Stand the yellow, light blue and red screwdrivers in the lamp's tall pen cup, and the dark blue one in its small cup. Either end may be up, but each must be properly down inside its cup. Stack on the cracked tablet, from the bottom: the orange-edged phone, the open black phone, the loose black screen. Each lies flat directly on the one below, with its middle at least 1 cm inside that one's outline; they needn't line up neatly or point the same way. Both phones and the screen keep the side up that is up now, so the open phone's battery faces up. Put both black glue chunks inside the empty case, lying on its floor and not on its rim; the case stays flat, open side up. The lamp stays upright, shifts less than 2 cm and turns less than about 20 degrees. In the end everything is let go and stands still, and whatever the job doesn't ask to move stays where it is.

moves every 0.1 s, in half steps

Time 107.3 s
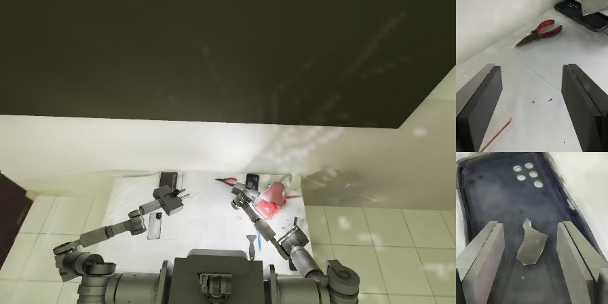C555 R542849431536565567588500453028e573802324 L449810400565550558566500425032e330780315

R499494502e510496511
R503496504
hold
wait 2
R494490489
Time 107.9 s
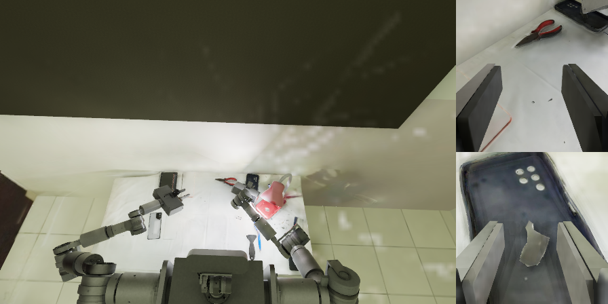C555 R542847431536565567588500453028e574802325 L449810400565550558566500425032e330780315

R488480474
R490474436497482501500
R499474402493466501500
R529492381488452503500
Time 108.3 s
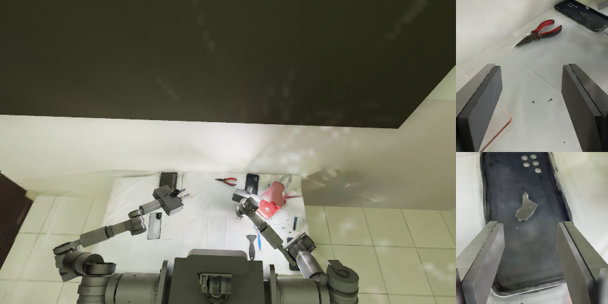C555 R539841416522568570596499471028e586808317 L449810400565550558566500425032e330780315

R544500373484440501500
R567504379481440498500
R572502388480440495500
R582498406478442490500
